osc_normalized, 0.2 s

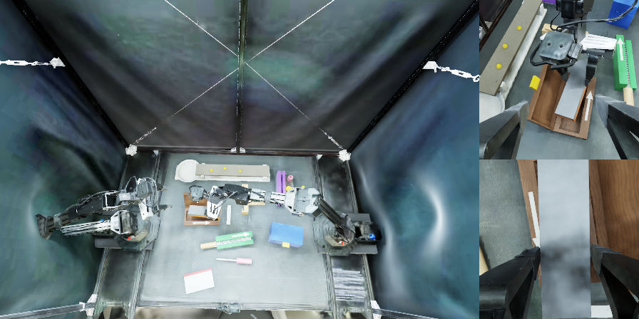R 79 138 86, -15 46 -88, 97 -10 -21, 46. L 75 275 290, 28 -78 -56, -94 -34 -1, 62. Camera -218 -1 1239, 44 -1 -90, 2 -100 2

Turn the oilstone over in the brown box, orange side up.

[-0.003, -0.063, 0.116, -0.058, 0.214, -0.070, 1.00, 0.002, 0.000, 0.001, 0.000, 0.000, 0.000, -1.00]
